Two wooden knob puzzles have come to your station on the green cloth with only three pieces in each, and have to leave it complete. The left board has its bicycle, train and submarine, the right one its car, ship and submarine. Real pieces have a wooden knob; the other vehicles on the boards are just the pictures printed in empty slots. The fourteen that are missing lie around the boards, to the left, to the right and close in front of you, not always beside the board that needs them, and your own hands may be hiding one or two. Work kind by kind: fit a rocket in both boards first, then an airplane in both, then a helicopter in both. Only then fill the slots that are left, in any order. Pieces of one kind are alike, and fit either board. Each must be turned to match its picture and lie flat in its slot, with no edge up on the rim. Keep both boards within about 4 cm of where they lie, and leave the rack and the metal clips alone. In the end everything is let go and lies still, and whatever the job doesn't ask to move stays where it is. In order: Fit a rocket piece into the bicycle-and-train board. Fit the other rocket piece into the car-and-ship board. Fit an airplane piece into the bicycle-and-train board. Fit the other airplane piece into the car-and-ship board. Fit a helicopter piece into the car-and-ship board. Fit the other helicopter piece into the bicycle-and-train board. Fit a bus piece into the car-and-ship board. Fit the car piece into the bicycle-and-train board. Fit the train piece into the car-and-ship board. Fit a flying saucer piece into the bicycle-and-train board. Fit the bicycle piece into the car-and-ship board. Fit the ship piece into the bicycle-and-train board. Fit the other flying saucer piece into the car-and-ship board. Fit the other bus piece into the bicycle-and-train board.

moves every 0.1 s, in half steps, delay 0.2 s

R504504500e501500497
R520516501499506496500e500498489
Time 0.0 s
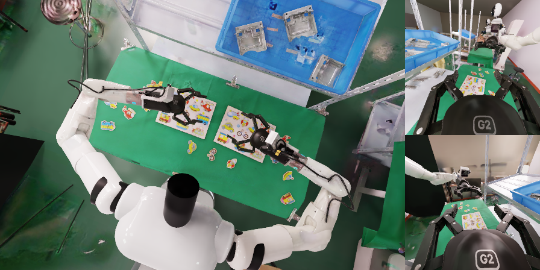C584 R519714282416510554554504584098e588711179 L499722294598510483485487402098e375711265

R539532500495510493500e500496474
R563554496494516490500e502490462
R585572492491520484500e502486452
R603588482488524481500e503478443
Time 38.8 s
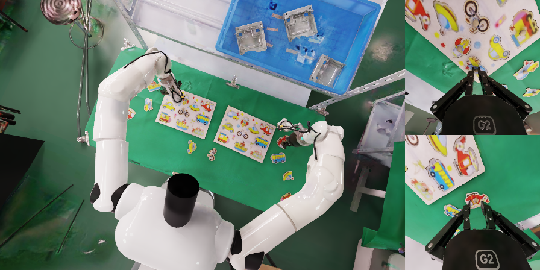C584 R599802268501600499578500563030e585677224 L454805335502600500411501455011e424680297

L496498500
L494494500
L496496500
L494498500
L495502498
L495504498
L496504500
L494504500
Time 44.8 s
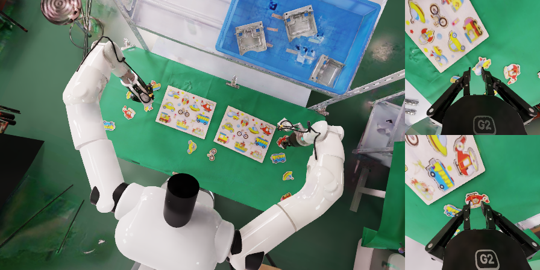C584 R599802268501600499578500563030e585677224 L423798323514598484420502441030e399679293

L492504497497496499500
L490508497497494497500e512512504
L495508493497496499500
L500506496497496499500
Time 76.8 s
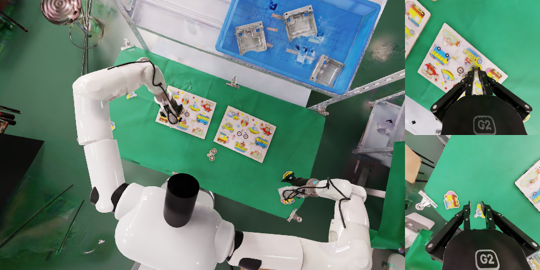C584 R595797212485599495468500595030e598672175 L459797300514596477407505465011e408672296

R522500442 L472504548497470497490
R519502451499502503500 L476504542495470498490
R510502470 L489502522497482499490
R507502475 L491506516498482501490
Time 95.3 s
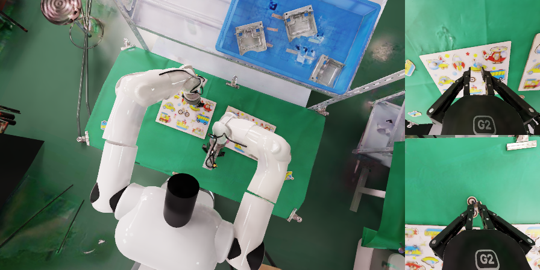C584 R502806249490596475407500537011e550677253 L480799317501600501588500453030e443664295

R498478501502512499490 L452492521500490500500
R508462510501524497490 L453496523500490500500
R519456520500534496490 L455498522500490500500
R534464532502538495490 L453498523500488500500
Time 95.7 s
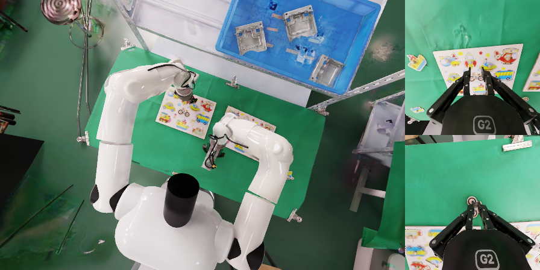C584 R502803249489596476410500543011e551675252 L472797321500600501591500459030e436663296

R541476533502538495490 L452498521500488500500
R546486535502538495490 L452498521502490499500
R547492537503538497490 L454498520502490499500
R547496537506540498490 L456498524502490499500
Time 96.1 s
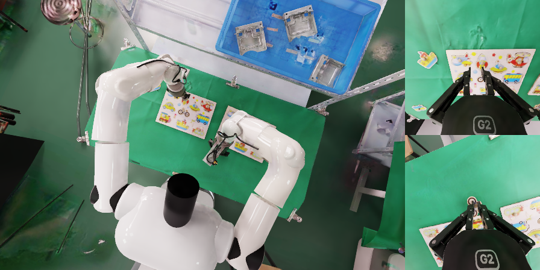C584 R509798254487597479424503564011e557669249 L463797326500600502594500466030e430663296

R548498539506540498490 L455498527500490500500
R547498537506538498490 L454498525500490500500
R548498539506540498490 L454498519500488500500
R547498537506538500490 L455498518500490500500
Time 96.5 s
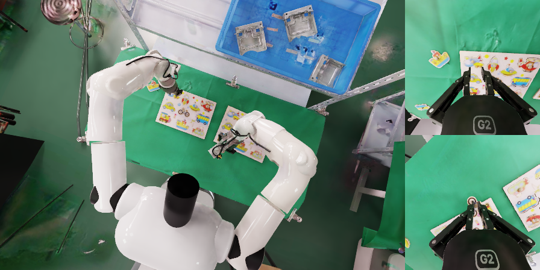C584 R518797261484598486444503583011e565667244 L454797331500600503596501472030e424663297

R547498537507538501490 L452500521500490500500
R550498538507538501490 L454500520500488500500
R549498536507538501490 L456500520499488498500
R550500538507540501490 L456500520499490498500
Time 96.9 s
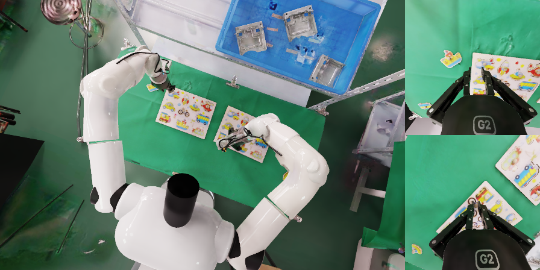C584 R526797268481598494468499595011e572666239 L444797336500600504598501479030e419665297

R549500536506540504490 L454500520500490500500
R546504535504538505490 L458500519500490500500
R540506531502538506490 L460500518499490498500
R521506515501524504490 L476500510499492498500
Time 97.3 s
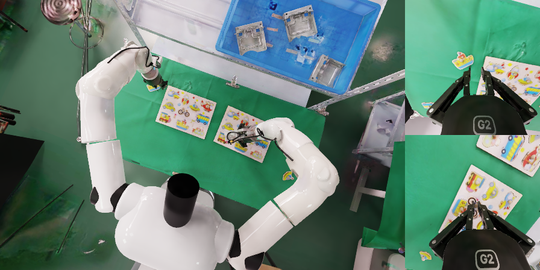C584 R536797275480598504495495600011e578666233 L435797340500600504599501485030e415667297

R518508512499524503490 L479502506500492500500
R519512514498530505490 L481502507499492498500
R515510511500522504490 L481502507499494498500
R510512504499522503490 L485504506500494500500
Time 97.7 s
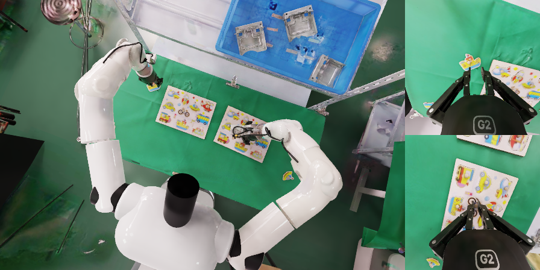C584 R541798279478597508516495599011e581668230 L430798343500600504600501490030e413669297

R506512504497526503490 L491504504500494500500
R506512504497524503490 L491504504499494498500
R503514503498522505490 L493506503499494498500
R501516502498524505490 L494508500499492498500
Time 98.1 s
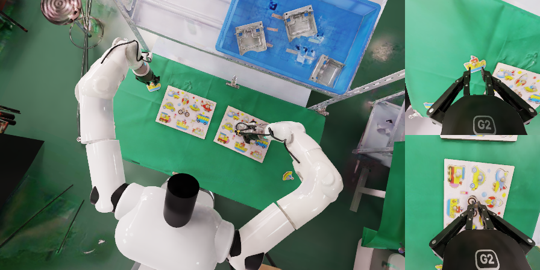C584 R543801281478597511532497595011e582669229 L426798345500600505600501494030e413671297

R500514500497520503490 L497508499500494500500
R497510499499512503490 L500508500
R496508501501510502490 L500508500500498500500
R497506499501506502490 L500504500
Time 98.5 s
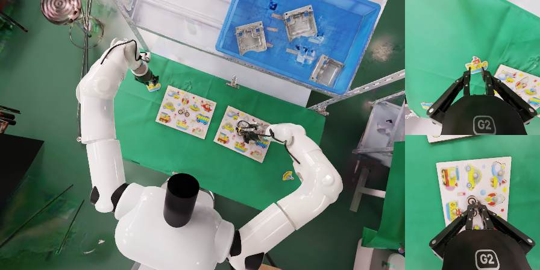C584 R544803281477597512546499589011e583671228 L425800345500600504600500498030e412672297

hold
L506500500
L506500500
L506500500
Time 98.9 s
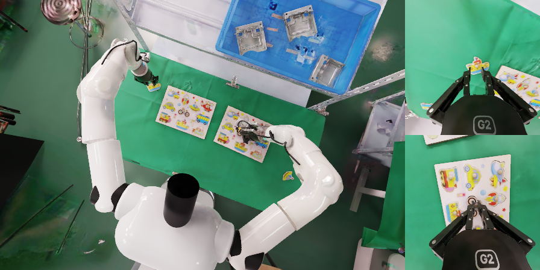C584 R544804281477596513549500587011e583671227 L424801345499600504600501499030e413673297

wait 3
R499502498
R497502499500502500490
R499504498
R502506499
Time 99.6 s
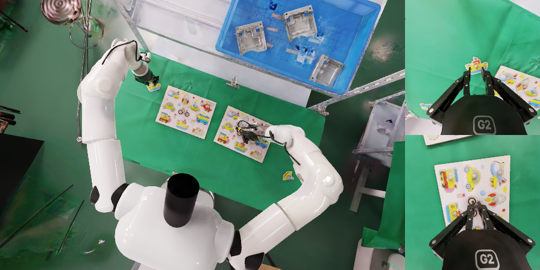C584 R543804281476596514549500587011e583671227 L425801345500600504600500499030e413673297

R500506500
R502508499
R500506500
hold
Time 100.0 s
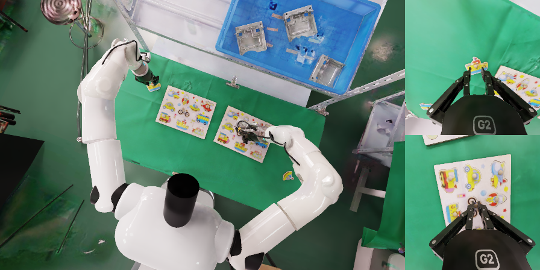C584 R543805281476596514550500587011e583671227 L425801345500600504600500499030e413673297

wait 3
R502502499500500500520 L498508501
R501500497500500500520 L499518503
R501498497500502500517 L499524503
R501494502500502500505 L500522504
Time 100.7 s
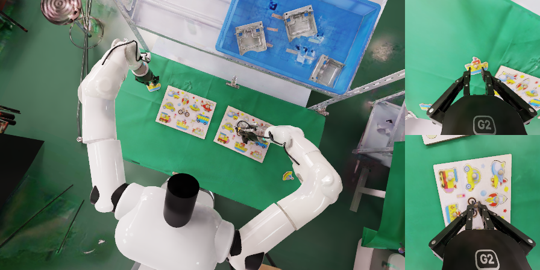C584 R543806281476596514550500587019e583672228 L425802345500600504600500499030e413674297

R501482504 L500516506502500499493
R501472504 L500512504502498499493
R513462490500498500500 L500506504500498500472
R527456476500496500500 L497502503500500500475
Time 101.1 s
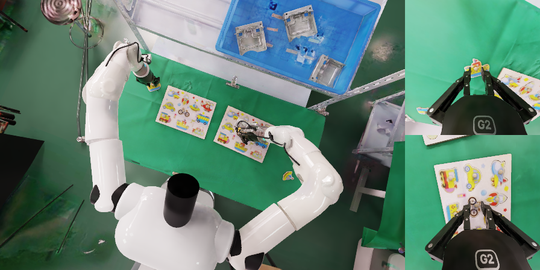C584 R543804281477596514550500587030e583671227 L425806346500600504600500499027e415677297

R540466467 L501500502500500500485
R545478462500500500500 L498502501500500500490
R548488457497500499500 L496488501500502500490
R549492455497498499500 L498476501498504501490
